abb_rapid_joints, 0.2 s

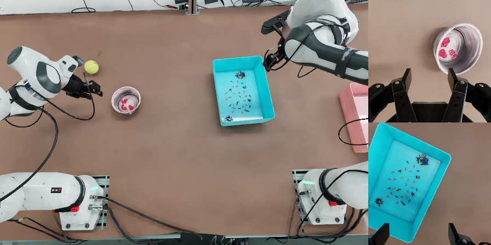R joints 19 -7 7 -126 0 118 -1, 448 -306 278, -1 -2 -100, 46 -89 1, 88. L joints -1 -9 -1 -154 -33 141 21, 405 453 143, 2 -34 -94, 7 -94 34, 61. Camera -20 55 1069, 30 1 -96, -3 -100 -2
T_ROB_R: MoveAbsJ [18.9,-7.4,7.4,-126.2,0.0,117.8,-1.4], vmax, fine, tool0;
T_ROB_R: g_MoveTo 88.4;
T_ROB_L: MoveAbsJ [-0.6,-9.5,-0.5,-153.7,-33.1,140.8,20.9], vmax, fine, tool0;
T_ROB_L: g_MoveTo 60.6;

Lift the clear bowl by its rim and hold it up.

T_ROB_R: MoveAbsJ [21.9,-4.9,10.4,-131.8,0.6,126.9,-2.3], vmax, fine, tool0;
T_ROB_L: MoveAbsJ [-3.4,-3.2,-0.8,-154.4,-40.7,147.6,27.0], vmax, fine, tool0;
T_ROB_L: g_MoveTo 60.1;
